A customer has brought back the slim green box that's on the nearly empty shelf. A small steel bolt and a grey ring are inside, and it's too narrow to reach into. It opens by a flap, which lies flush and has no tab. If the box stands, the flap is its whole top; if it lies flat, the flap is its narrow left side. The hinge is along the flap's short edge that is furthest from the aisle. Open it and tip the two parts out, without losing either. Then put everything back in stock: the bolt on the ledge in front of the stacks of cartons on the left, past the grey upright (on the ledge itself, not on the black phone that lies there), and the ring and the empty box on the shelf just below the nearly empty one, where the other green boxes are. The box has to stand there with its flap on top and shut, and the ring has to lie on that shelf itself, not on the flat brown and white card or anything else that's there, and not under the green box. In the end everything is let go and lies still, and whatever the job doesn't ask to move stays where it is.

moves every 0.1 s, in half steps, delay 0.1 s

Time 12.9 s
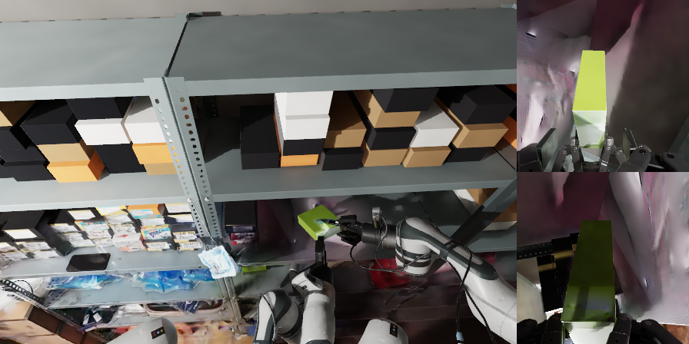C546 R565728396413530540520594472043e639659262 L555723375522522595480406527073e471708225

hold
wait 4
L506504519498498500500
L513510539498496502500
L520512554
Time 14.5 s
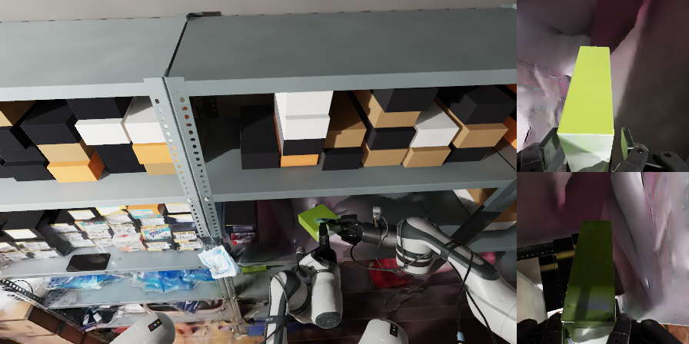C546 R565727396413530540519594472043e639660262 L560728392517525595480406528065e482709238

L498500500500500500460
L498500498500500500460
L498500498500500500460
L498500500500500500460
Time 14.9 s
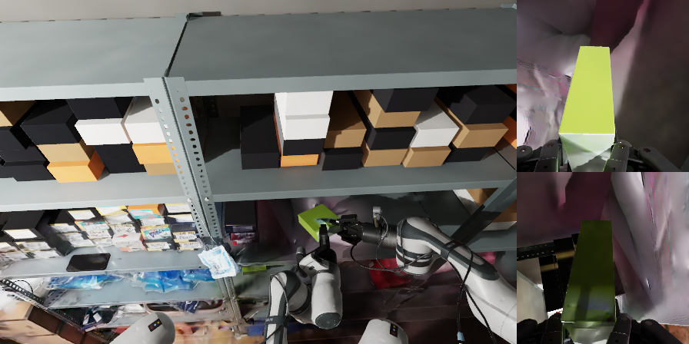C546 R565727396413529540519594472043e639660262 L560728392517524596480406527043e482710238

L498500500500500500460
hold
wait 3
R500500500500500498518
R500500500500500498518
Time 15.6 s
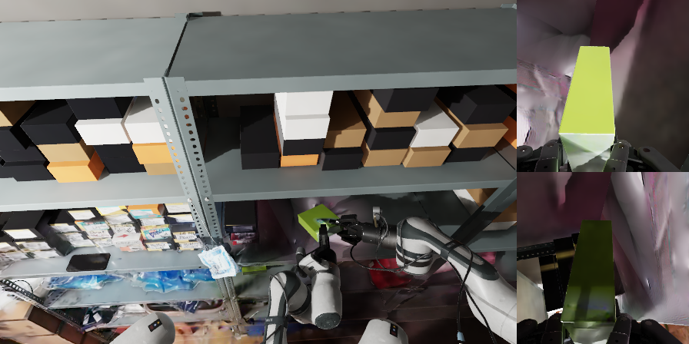C546 R565727396413529540519594472043e639660262 L560728392517524596480406527043e482710238

R500500500500500498518
R500502498500500500512
R500504498 L504492498
L502496500
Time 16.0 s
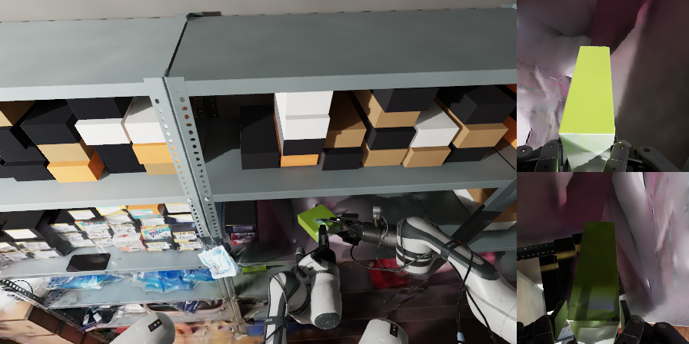C546 R565727396413530540520594473061e639660262 L560728391517524596480406527043e482710238

hold
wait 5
R523492490
R544484480
R561478471
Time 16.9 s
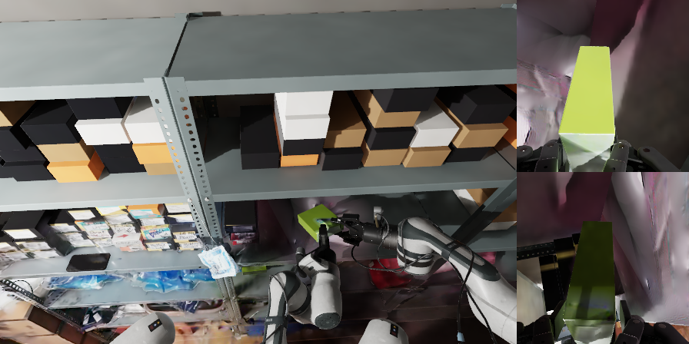C546 R569726394413529540519594473061e638659259 L560728391517524596480406527043e482710238

R548480472
R527488484
R519492488
R519490486
